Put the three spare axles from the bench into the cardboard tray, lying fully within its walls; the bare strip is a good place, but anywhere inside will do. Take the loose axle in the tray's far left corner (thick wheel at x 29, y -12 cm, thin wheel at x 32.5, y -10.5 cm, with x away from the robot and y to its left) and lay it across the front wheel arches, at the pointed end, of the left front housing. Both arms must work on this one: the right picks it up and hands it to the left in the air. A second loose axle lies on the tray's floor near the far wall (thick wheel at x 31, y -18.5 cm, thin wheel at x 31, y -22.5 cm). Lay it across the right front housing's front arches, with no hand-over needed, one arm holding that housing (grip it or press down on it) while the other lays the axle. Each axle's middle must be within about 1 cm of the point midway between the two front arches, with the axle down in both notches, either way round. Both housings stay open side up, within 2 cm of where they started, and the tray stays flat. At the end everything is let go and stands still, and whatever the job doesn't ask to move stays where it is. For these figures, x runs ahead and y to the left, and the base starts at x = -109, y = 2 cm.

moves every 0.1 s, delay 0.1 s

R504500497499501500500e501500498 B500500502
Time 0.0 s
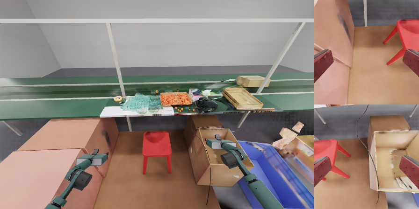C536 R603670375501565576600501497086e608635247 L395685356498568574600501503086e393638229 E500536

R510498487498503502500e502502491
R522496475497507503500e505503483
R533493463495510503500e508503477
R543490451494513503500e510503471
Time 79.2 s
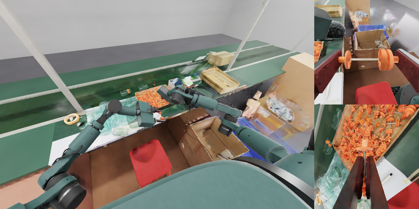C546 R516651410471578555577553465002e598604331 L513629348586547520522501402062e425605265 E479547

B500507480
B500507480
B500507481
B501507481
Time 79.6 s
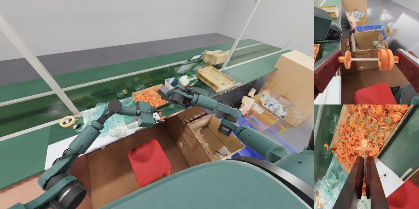C546 R516651410471578555577553465002e598604331 L513629348586547520522501402062e425605266 E479547

B501507480
B501506480
B501506480
B500506480
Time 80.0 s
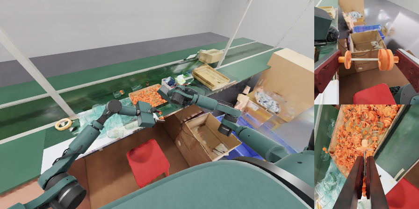C546 R516651410471578555577553465002e598604331 L513629348586547520522501402062e425605265 E479547

B500507480
B500507480
B501507481
B501507481
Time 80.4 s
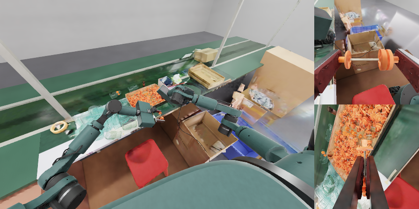C546 R516651410471578555577553465002e598604331 L513629348586547520522501402062e425605265 E479547

B501505486
B501503492
hold
hold
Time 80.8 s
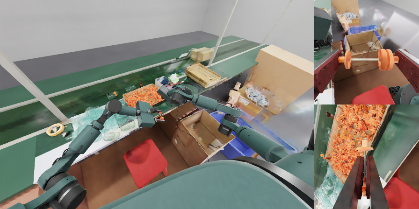C547 R514652410470578554578553466002e596605331 L511630348586547521523501403062e423606264 E479547

hold
hold
L482521501500501507500e493499502
L432569502500504525500e474500504
L369608499499507542500e454499506
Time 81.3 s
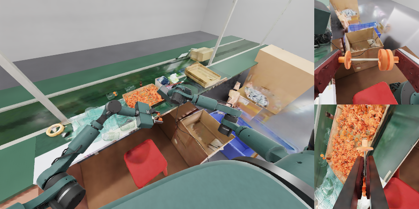C547 R514652409471578555577553466002e596605331 L491651347572567517517506402062e417606265 E479547

L409567499498504527500e468500503
L392556493496503528500e467497502
L349563484493506538500e455495501
L403535490495502523500e472495501
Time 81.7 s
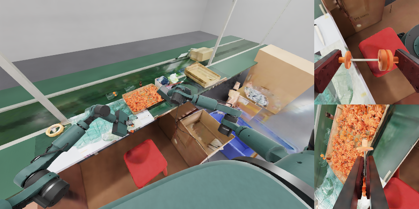C547 R514652410470578555577553466002e596605331 L442677343536593507508504400062e405605266 E479547

L452513493497501511500e487497500
L473507496498501506500e493497501
L491502500
hold
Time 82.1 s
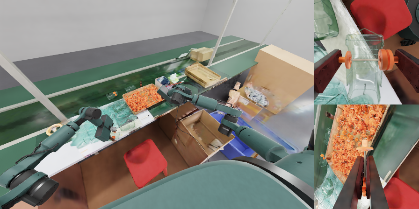C547 R513652410470578554578553466002e596605331 L430680341527596505507503400062e398605266 E479547

hold
hold
L500504502e501500500
L500511505502501500500e504498502
L501512505e504499501
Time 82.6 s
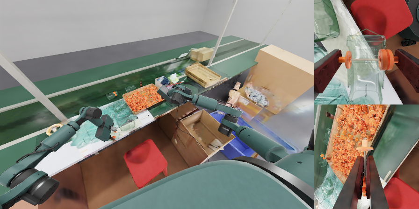C547 R513652410470578554578553466002e596605331 L430682343528596506506504400062e398604266 E479547

L500506502e502499501
hold
hold
hold
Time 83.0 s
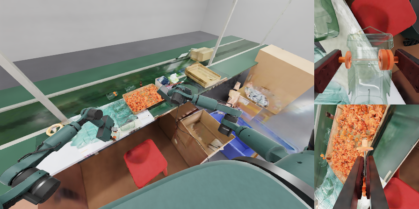C547 R513652410470578554578553466002e596605331 L430684343527596506506505400062e399604266 E479547

hold
L501503498501501500500
L501505497501502500500
L501507498
L499507499
L500505500
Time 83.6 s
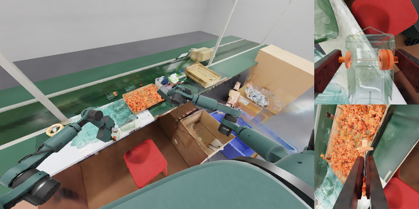C547 R513652410470578554578553466002e596605331 L430686343527596507504506400062e399604266 E479547

L500503501
L500501500500500500514
L500500500500500500514
L500500500500500500506
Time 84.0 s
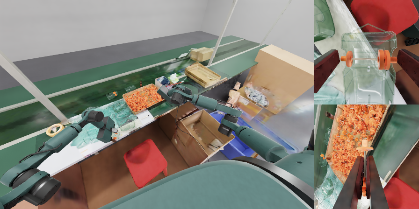C547 R513652410470578554578553466002e596605331 L430687343527596507504506400076e399604266 E479547

hold
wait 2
L500494500
L500488500
L500487500
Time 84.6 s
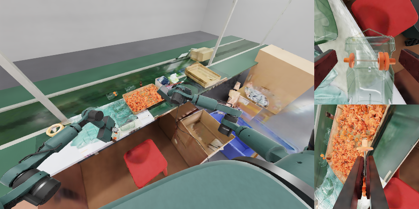C547 R513652410470578554578553466002e596605331 L431684343528596507504506400076e399604266 E479547

L500487500
L500487500
L500487500
L500493500
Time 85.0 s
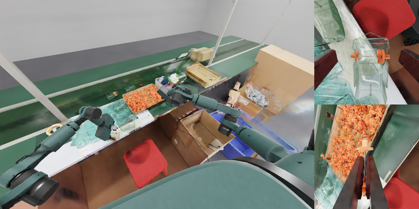C547 R513652410470578554578553466002e596605331 L430678343528596507504506400076e398605265 E479547

hold
hold
hold
L505500506503498498500e501504498
L516497523509491493500e506511493
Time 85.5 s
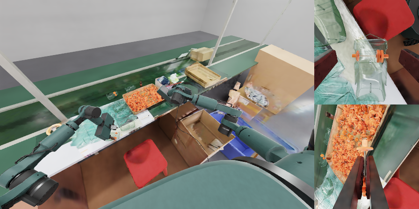C547 R513652410470578554578553466002e596605331 L431677344529595509505508400076e398606264 E479547

L525493538514484488500e512517489
L524488544517480485500e515519486
L516485539515481486500e514518486
L507490524509488491500e510511491
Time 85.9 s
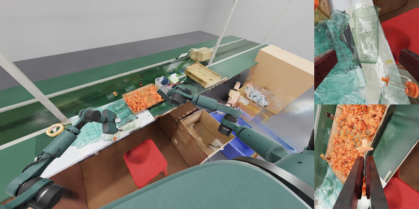C547 R513652410470578554578553466002e596605331 L439672362540583539535526410076e402612261 E479547

L502497509503496496500e504504497
hold
hold
hold
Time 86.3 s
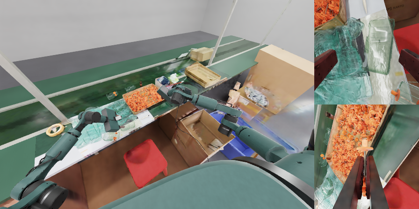C547 R513652410470578554578553466002e596605331 L440672364541580543540527412076e404614259 E479547

hold
L501506500
L502512500
L501513500500499500500
L501512500
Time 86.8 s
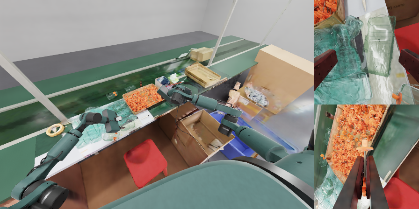C547 R513652410470578554578553466002e596605331 L440675364541580544540527413076e404613259 E479547

L501511500
L501510500
L501509500
L501508500
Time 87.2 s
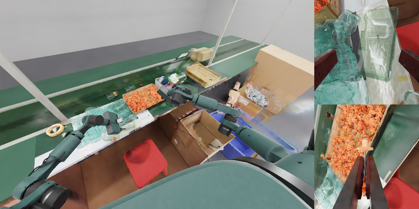C547 R513652410470578554578553466002e596605331 L441680364541580543541527413076e405613259 E479547

L501507500
L501506500
L501504500
L500503500
